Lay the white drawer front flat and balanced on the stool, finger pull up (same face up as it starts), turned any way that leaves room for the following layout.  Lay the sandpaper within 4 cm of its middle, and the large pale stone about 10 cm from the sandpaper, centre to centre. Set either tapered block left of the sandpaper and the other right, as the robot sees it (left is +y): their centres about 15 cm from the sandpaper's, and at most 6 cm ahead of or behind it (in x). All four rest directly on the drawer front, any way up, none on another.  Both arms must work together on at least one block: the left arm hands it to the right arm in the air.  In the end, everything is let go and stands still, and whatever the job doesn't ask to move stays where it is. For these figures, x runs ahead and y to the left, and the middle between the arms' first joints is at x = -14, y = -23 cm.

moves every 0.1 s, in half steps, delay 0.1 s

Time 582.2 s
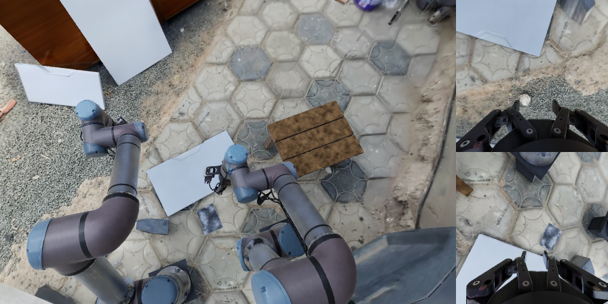C571 R491804307482596478444472422042 L374797373497600506432503427078

R443618441488486503500 L469664625485482493500
R464578459493492501500 L478638591489488495500
R479548475 L484614563495492497500
R489526486 L490578535
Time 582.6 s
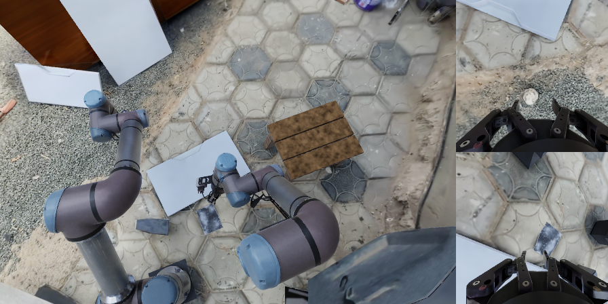C571 R485817300483595473449468420042 L371815387500600500437500422078

R494512493 L493550519
R497506497 L496528509
R497504497 L497514505
L499508502
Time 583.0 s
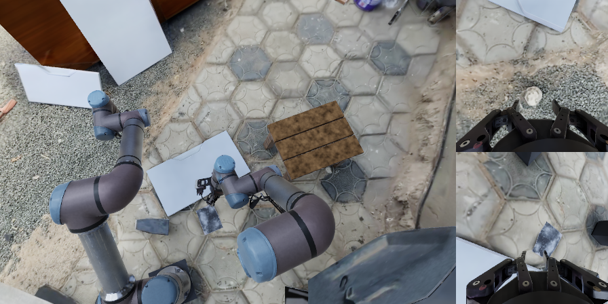C571 R484819299483595472449468420042 L371821389500600500438500422078

L499504502
hold
hold
hold
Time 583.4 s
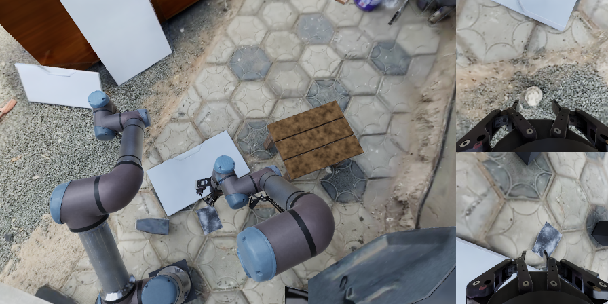C571 R484819299483595472449468420042 L370821390500600500438500421078

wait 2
R498518495 L502522501498504499500
R493536490 L503544503
R487562481499502502500 L503576503498508499500
R482582472 L505602504500508500500
R482580472 L503600503500506500500
R484572473 L504590502
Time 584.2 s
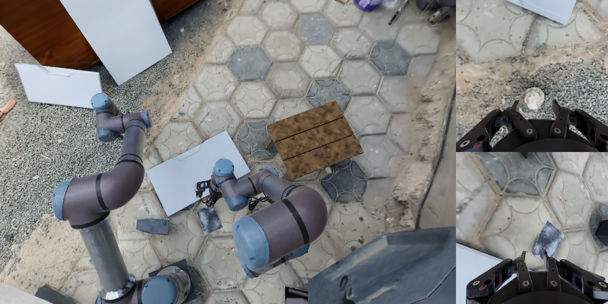C571 R482827297482594472449467420042 L370831390500600500436500423078

R489550480 L503564499
R492530488 L503540499
R496518494502500501460 L503522499500502500460
R497512497502500501460 L503510499500502500460
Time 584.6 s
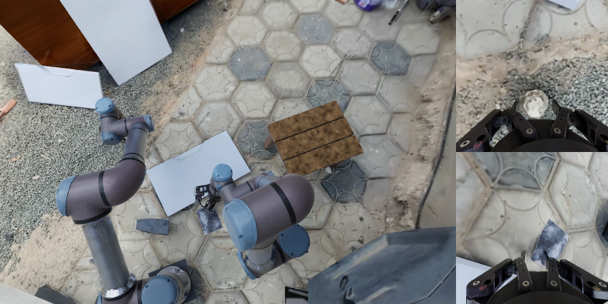C571 R481832295482594472449467421042 L370838390500600500435500424078

R499510497500500500460 L503502499500502500460
R499510497
R500508500500500500469 L501494498500500500460
R500506500500500500481 L500492500500500500460
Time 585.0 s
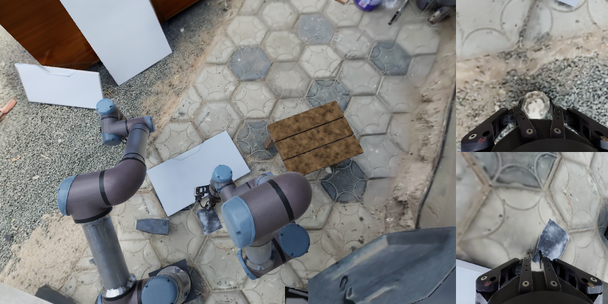C571 R481833295482594473449467421018 L371839390500600500435500424059

R500504500500500500482 L500492500500500500460
R500502500500500500482 L500492500500500500460
L501492498
L501492498
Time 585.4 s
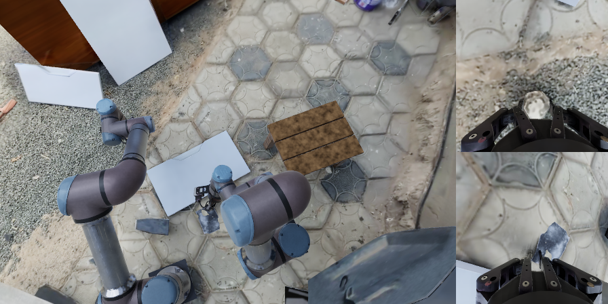C571 R481834295482594473449467421017 L371839390500600500435500424059

L501492498
L500492500
L500492500
L500492500
R501486498 L500472500
R501472498 L500454500
R501450498 L500414500
R500434500 L499376502
R499412502 L499370502
R499394502500500500485 L499374502
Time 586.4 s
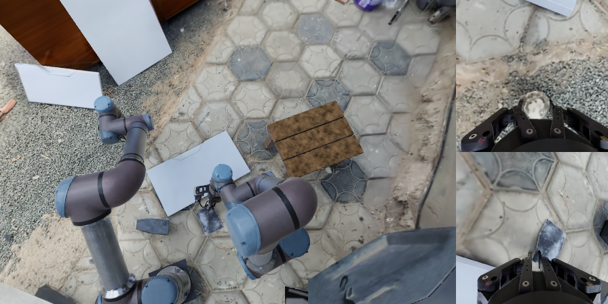C571 R481828294482594472449467421013 L371830390500600499435500424059

R499368502500500500487 L499406502
R500348500500500500489 L499434502
R500356500500500500492 L499458502
R501370498500500500495 L499472502
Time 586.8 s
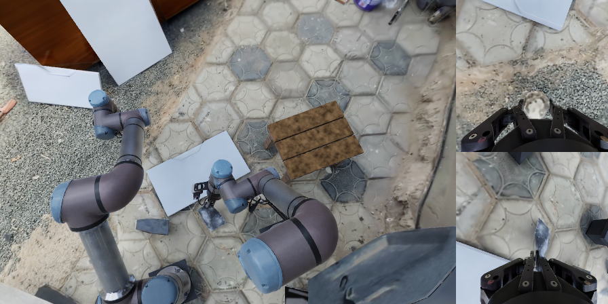C571 R481812295482594472449467421004 L371820390500600499435500424059

R501408498 L499482502
R501442498 L499490502
R500468500
R500484500
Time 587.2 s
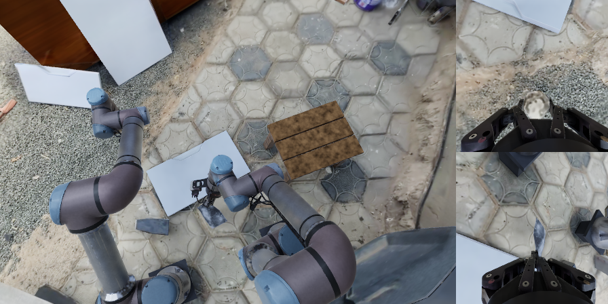C571 R481801294482594472449467421002 L371817390500600500435500424059

R499492502 L500506500
R499496502 L500506500
L500506500
L500506500
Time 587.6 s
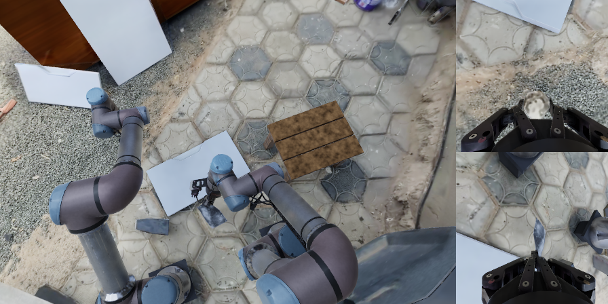C571 R481800294482594472449467421002 L371817390500600500435500424059

L500508500
L501508498
L501504498
hold
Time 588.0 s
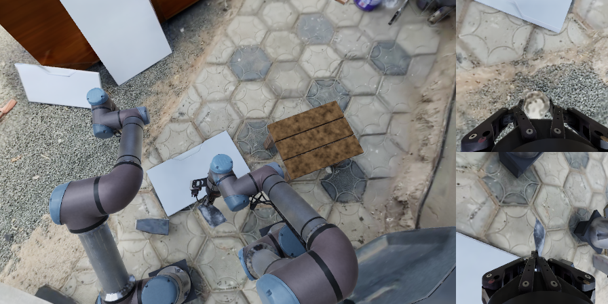C571 R481800294482594472449467421002 L371818390500600500435500424059

hold
hold
R502504519498494499498
R505508537497490497498
R508516583489476495498
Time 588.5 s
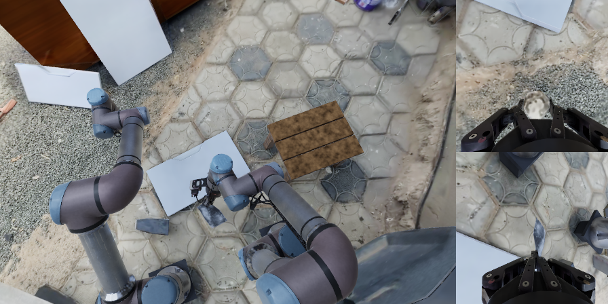C571 R481801295482594472450467420002 L371818390500600500435500424059

R510522621482462492498
R508530651471448491498
R504534669463436490498
R487536672453430492498
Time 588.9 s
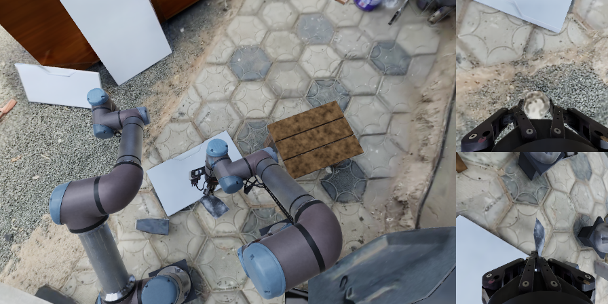C571 R481803310491592462462462416002 L371818390500600500435500424059

R474538671448426494498
R449538659444426498498
R431538646440428501498
R403538629438432505498
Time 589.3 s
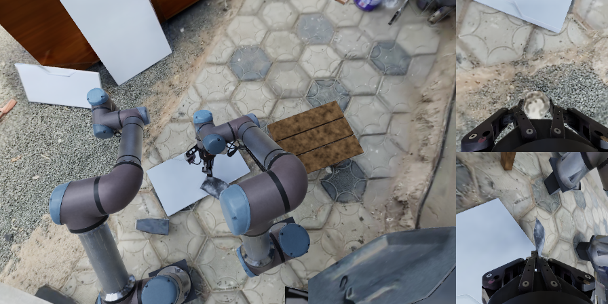C571 R477807331508582443487444418002 L371818390500600500435500424059

R382538618438436507498
R366546606439444509498
R356554597442450511498
R380566575456464509498
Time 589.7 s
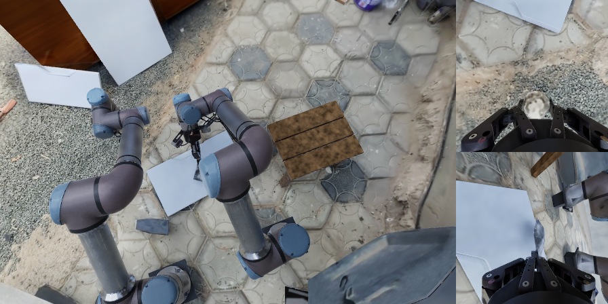C571 R463812346523565428509425435002 L371818390500600500435500424059

R405576553471476506498
R439572532483486503498
R466566517490492502498
R483546508496496500498
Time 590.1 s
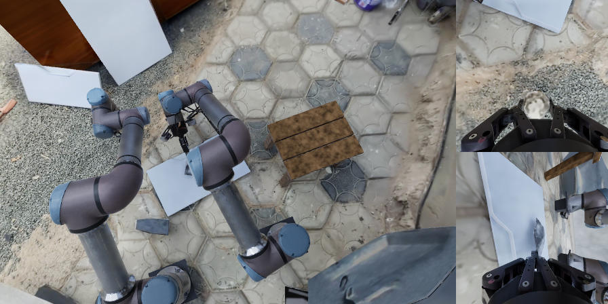C571 R452821352529557423517418445002 L371818390500600500435500424059

R492530503
R496516500
R498508499
hold
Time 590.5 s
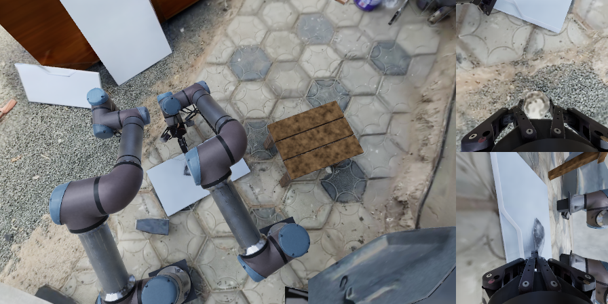C571 R451824353529556423517417446002 L371818390500600500435500424059

hold
hold
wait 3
R500498500500500500528 L509498484
R500498500500500500528 L520494470
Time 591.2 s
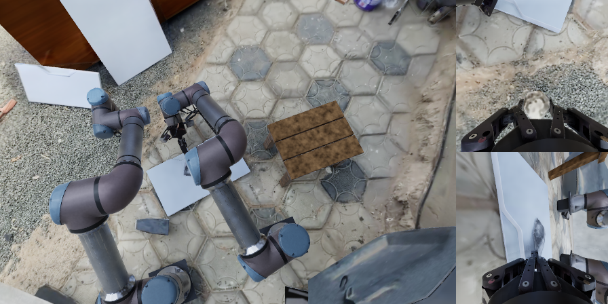C571 R451825352529556423517417446002 L371818390500600500435500424059

R500498500500500500528 L543486434500506500490
R500498500500500500528 L564478404500510500490
R497484512500500500518 L586470370500514500490
R491472524 L602466344501520498490
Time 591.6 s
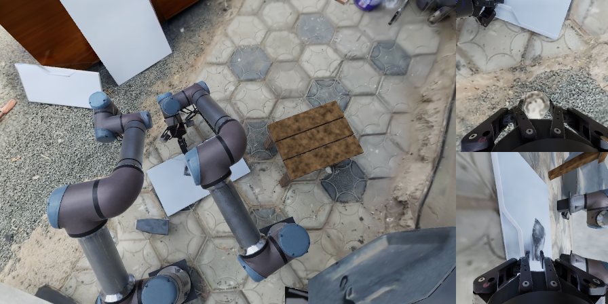C571 R451824352529556423517417446030 L376816382500600500433500426059

R499460537 L618464330501522498490
R506452545 L626464322501526498490
R545448547501500503470 L638470324503528499490
R580446546505498504470 L646476325503530499490
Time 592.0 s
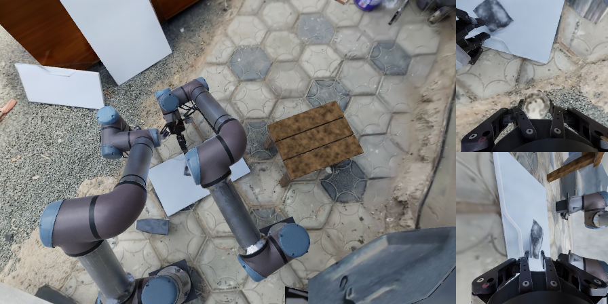C571 R451819357529556423517418446030 L391812362501600500426501432059

R628448541509496509470 L657486335503532499490
R666446536514494513490 L666492341503532499490
R695454530518492517481 L677504354503534499490
R711458524520490518495 L683512366503532499490
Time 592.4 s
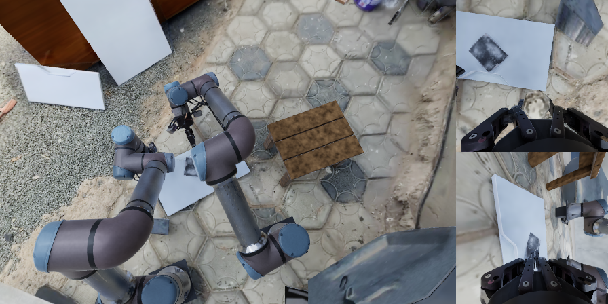C571 R467813362529560426521420443000 L410810343501600501418502443059

R722464520522488519500 L691524381503532499490
R726468516524488520500 L698532395503530499490
R721474513523488517500 L702542406503528499490
R714480512519490515500 L705548413502526501490
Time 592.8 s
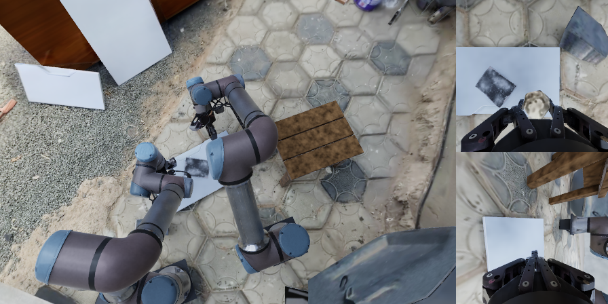C571 R493809365527569433531428438000 L434813329502600502411503454059

R681492508515492511500 L692556421502524501490
R651504507510494507500 L680564429502520501490
R604522504506496505500 L640570443502514501490
R567534502 L603576457500508500490
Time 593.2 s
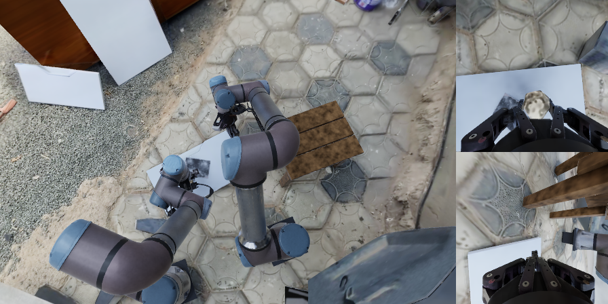C571 R514809366526574438536433435000 L457819321502600503407503463059

R537532501 L563570472
R520522500 L535562481
R511514501 L517544488
R504510500 L508530493
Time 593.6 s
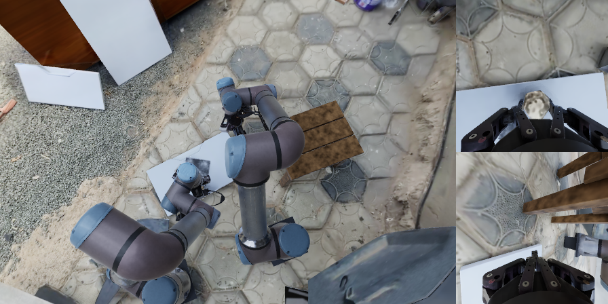C571 R518812366526575439537434434000 L464827318502600503407503464059

R504506500 L503518495
R503504499 L502510496
L499506497
L499504497
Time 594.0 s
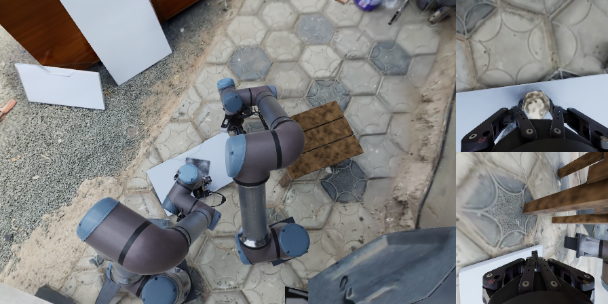C571 R519813366525575439537434434000 L465829317502600503407503464059

hold
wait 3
L499500497500500500520
L499500497500500500520
L499500497500500500520
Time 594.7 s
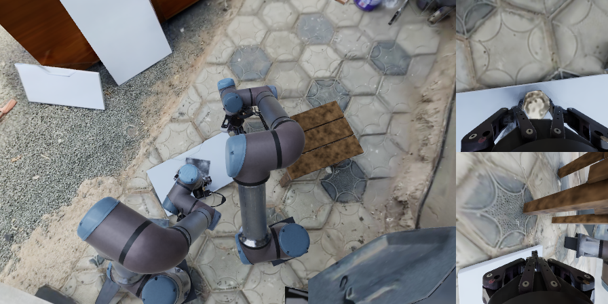C571 R519813366525575439537434434000 L465829317502600503407503464059

L499500497500500500520
L499480497500500500520
L498462499500500500507
L484442497500508500500
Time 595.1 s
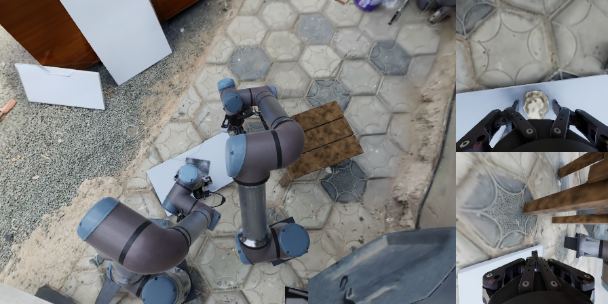C571 R519813366525575439537434434000 L465828317502600503407503464078

L469430495500514500500
L428426489502546501460
L393426484503576499460
L362434479504612500460
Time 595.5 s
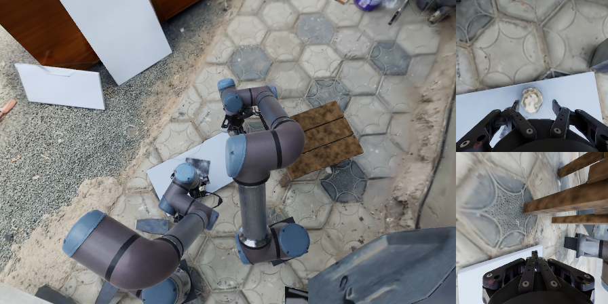C571 R519813366525575439537434434000 L459820316502600503403503475078

L343442474506638501490
L334452472509656500460
L327458469509668500460
L315464468511674501460
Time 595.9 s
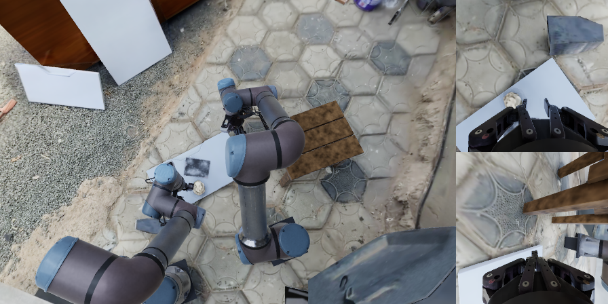C571 R519813366525575439537434434000 L443814313504600503403503526038

L300466466511678501462
L306478466511656501465
L315490468511634501475
L347508474509604500489
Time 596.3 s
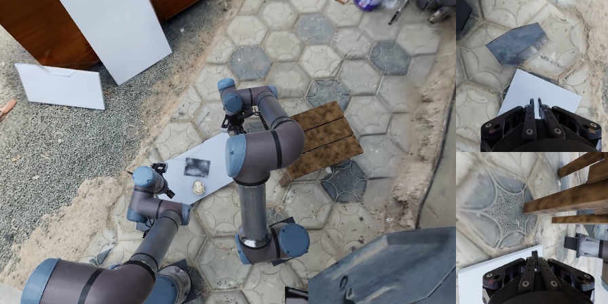C571 R519813366525575439537434434000 L426812310506600504429502571001

L384526480506576501500
L423528486504548500500
L457524493502526501500
L478514496502512501500
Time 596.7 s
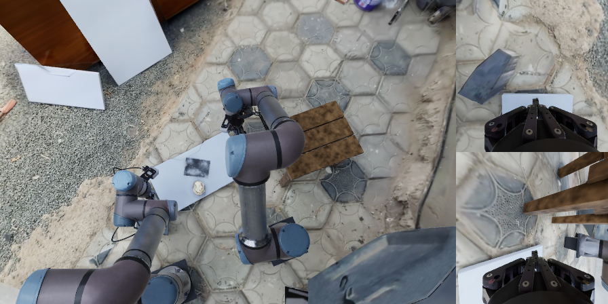C571 R519813366525575439537434434000 L413814308507600504454499589000

L490508498
L494504499
L496502500
hold
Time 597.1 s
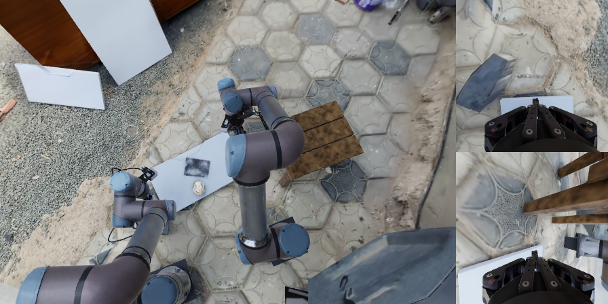C571 R519813366525575439537434434000 L412815308507600505456499590000

hold
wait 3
R500514500 L502514501
R498530499 L502528501
R498560499 L503558499499500497500
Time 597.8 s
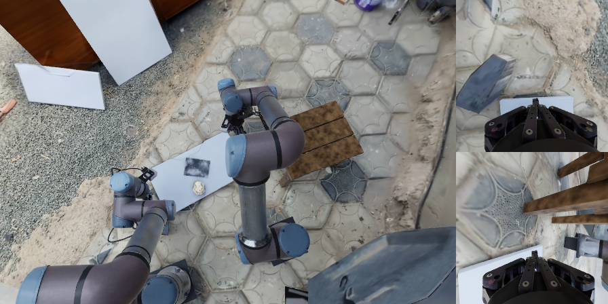C571 R519813366525575439537434434000 L411816308507600505456499590000

R497590497 L503584499
R497598497 L501592498
R497600497 L501594498
R499584497 L501578498
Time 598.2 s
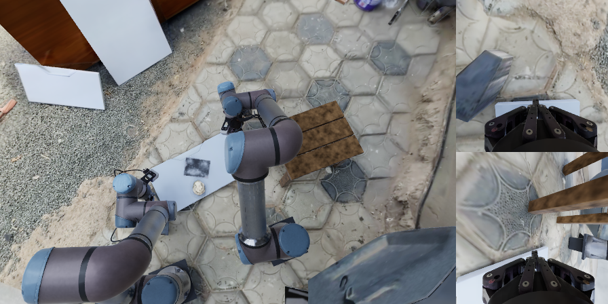C571 R518823366525575439537434434000 L411825308508600504456499590000

R499570497 L501564498
R500548496 L501544498
R500532496 L501526498
R502518496 L501514498
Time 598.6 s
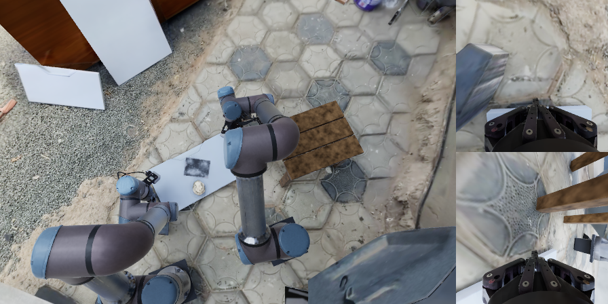C571 R518830366525575439537434434000 L411832308508600504456500590000

R501512498 L501508498
R501508498 L501504498
R501506498
hold
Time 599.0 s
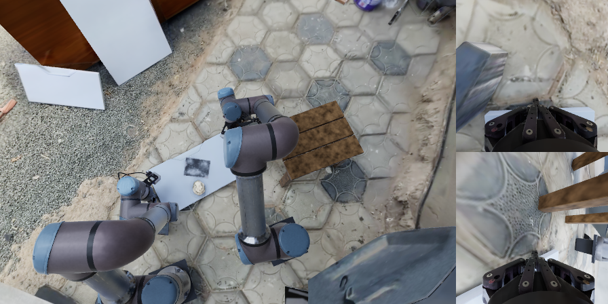C571 R518831366525575439537434434000 L411833308508600504456500590000

hold
hold
hold
hold
hold
R498498499 L502498501
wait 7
R491500496 L508502506
R489500495 L510502507
R489500495 L510502507
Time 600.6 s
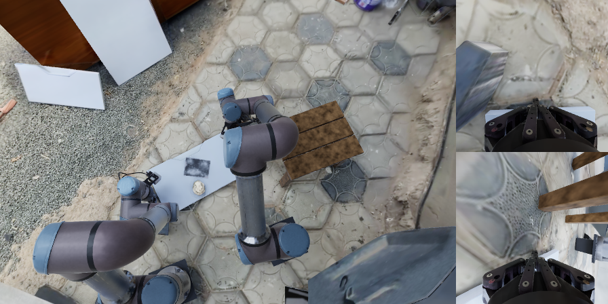C571 R518831365525575439537434434000 L412833308508600504456500590000

R491500496 L510502507
R493500497 L506502505
R494500495 L508500506
R494502495 L508500506
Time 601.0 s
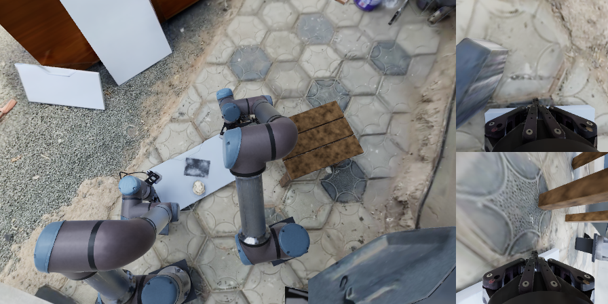C571 R517831365526575439537434434000 L413833308507600504456500590000

R494502495 L508500506
R494502495 L508500506
R494502495 L508500506
R494486495 L508484506
R494472495 L506470505
R494436495 L506434505
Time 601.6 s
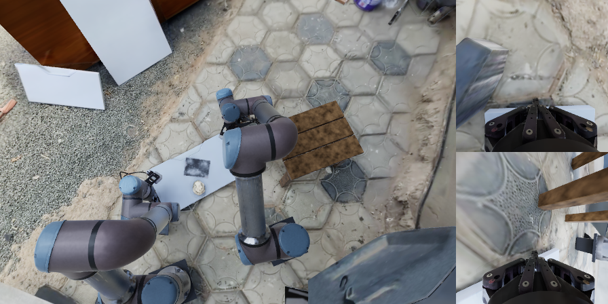C571 R517831365526575440537434434000 L413833308507600503456500590000

R494406495 L507402508
R493418497 L507414508
R493438497 L507434508
R493464497 L507460508
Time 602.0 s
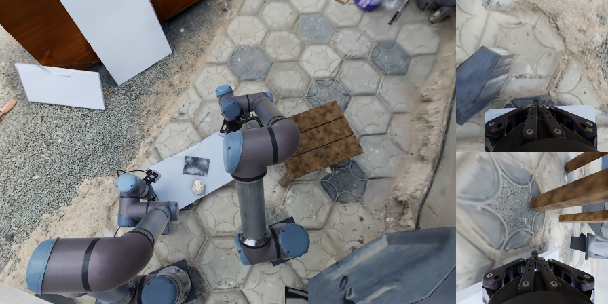C571 R517821365526575439537434434000 L413824308507600503456500590000

R493482497 L507478510
R493492497 L507486510
R493496497 L507492510
R494498495 L507494510
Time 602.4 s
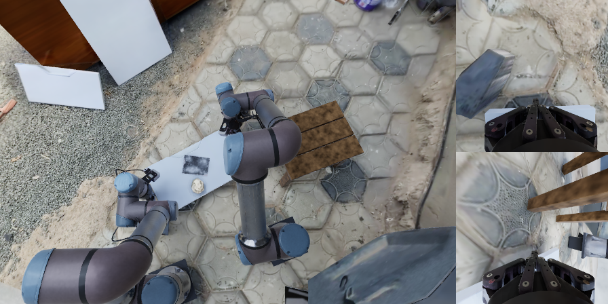C571 R517819365526575439536434434000 L413822308507600503456500590000

R494498495 L507494510
R494498495 L507494510
R494500495 L507494510
R494500495 L507494510
R494500495 L507494510
R502460496 L513454510
R508418497 L521414512
R515376500 L529372513506502492500
R523346502 L535342516508502488500
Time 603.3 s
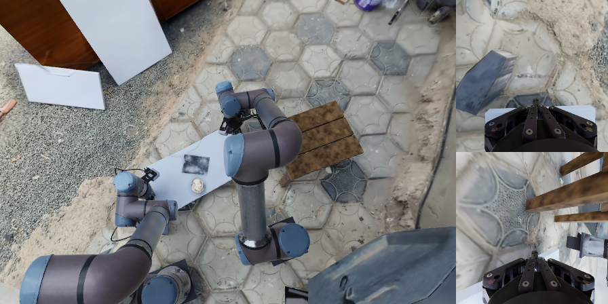C571 R518813365526575440537434434000 L413816308507600503456500590000

R525334503 L537330515509502484500
R526328501 L538324513510502483500
R527324499 L538320513511502481500
R521366498 L530360512509502484500
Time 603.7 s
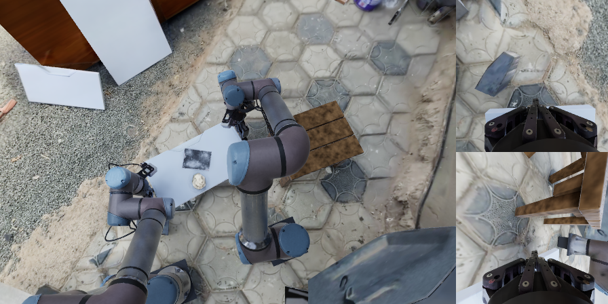C571 R521793366526575440537434434000 L417796309512599506456500590000

R521362498 L530356512509502484500
R526360492500504500500 L529356518511504485500
R534348489500508500500 L529346524512508483500
R549342485500512500500 L540342532512510483500
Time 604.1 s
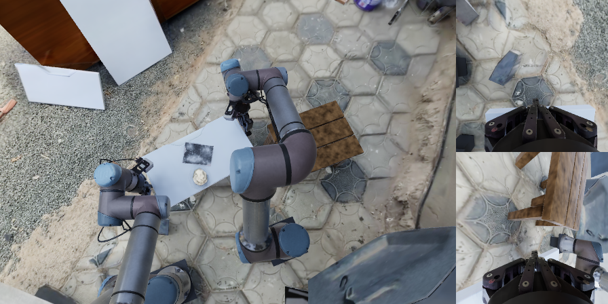C571 R524776366526575439536434434000 L420779310518598509457500590000

R562340484500514500500 L551340537511512481500
R585354486500514500500 L573354542511514481500
R606366489502514501500 L593366547511514481500
R599400490502512501500 L591400542509512484500
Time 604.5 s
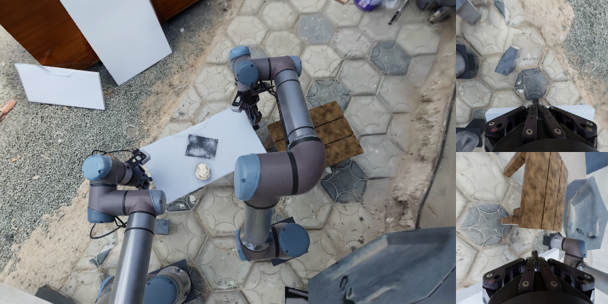C571 R533758364523575438532434432000 L426762314525596512461499592000

R587430494500510500500 L581428535508510486500
R571456495499508502500 L569454527507508490500
R558472498499506502500 L560468523504506491500
R552480497 L555476523503506493500
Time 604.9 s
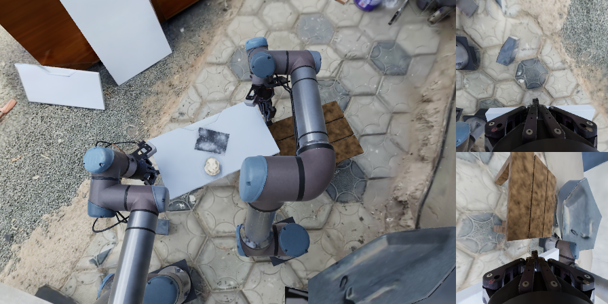C571 R544750364521576438529435430000 L434754318530595513464498593000

R547484498 L554480522503506493500
R542486499500504500500 L547484522505506494500
R540492499 L548488520505504494500
R541496497 L548492520505504494500
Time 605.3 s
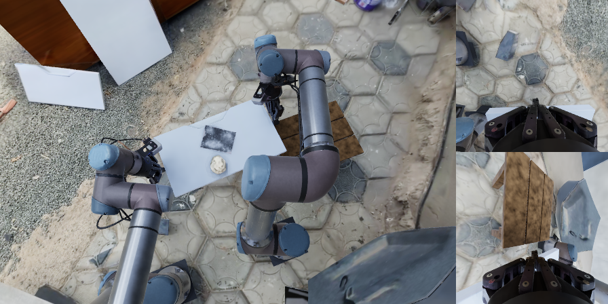C571 R549748364520576438528435430000 L440752320532594513466498594000

R543498498499504502500 L550494521503504493500
R545500498 L553498520503506493500
R545502498499506502500 L553500520503506493500
R545502498 L553500520503506493500
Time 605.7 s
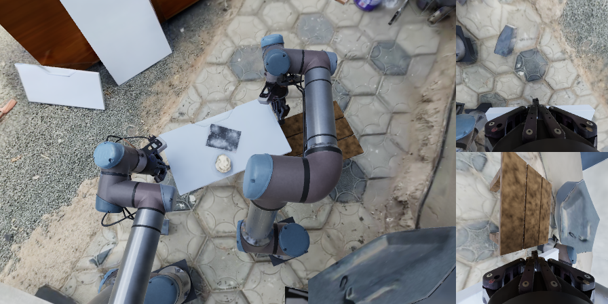C571 R555748364519576438527435429000 L444752322533593514467497595000

R545502498 L553500520503506493500
R537502497 L545500516503504493500
R537502497499504502500 L545500516503504493500
R538504498 L547502517503504493500
